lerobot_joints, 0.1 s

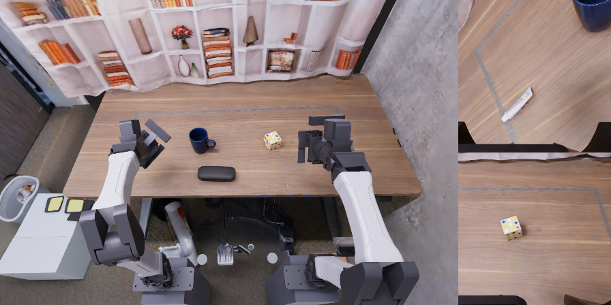R joints 0 72 72 -41 -1 -1, 338 -251 235, 75 1 -66, 2 -100 0, 74. L joints 10 91 74 -35 1 52, 393 353 161, 61 9 -79, -51 -72 -47, 46. Camera -105 7 913, 56 2 -83, -1 -100 -3
{"right_j1.pos": -0.3, "right_j2.pos": 71.8, "right_j3.pos": 71.7, "right_j4.pos": -41.1, "right_j5.pos": -0.9, "right_j6.pos": -1.1, "right_grip.pos": 100, "left_j1.pos": 9.9, "left_j2.pos": 90.9, "left_j3.pos": 74.2, "left_j4.pos": -35.3, "left_j5.pos": 1.2, "left_j6.pos": 51.7, "left_grip.pos": 62}

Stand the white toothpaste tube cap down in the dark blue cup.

{"right_j1.pos": -0.3, "right_j2.pos": 71.8, "right_j3.pos": 71.7, "right_j4.pos": -41.1, "right_j5.pos": -0.9, "right_j6.pos": -1.1, "right_grip.pos": 100, "left_j1.pos": 11.4, "left_j2.pos": 96.9, "left_j3.pos": 74.7, "left_j4.pos": -32.5, "left_j5.pos": -0.3, "left_j6.pos": 67.2, "left_grip.pos": 62}
